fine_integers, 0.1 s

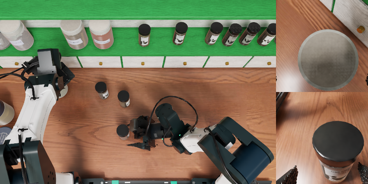R 185 64 58, -3 90 -43, 100 3 -1, 71. L 362 352 136, 38 41 -83, 72 -69 -1, 102. Camera 31 32 906, 36 0 -93, 0 -100 0
18495,6378,5778,-15113,-15382,-9341,7085,36225,35245,13563,-25691,-10924,-7880,10210

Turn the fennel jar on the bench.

19729,8424,4992,-15550,-15334,-9503,7188,35630,35100,13790,-27374,-7178,-8822,10256
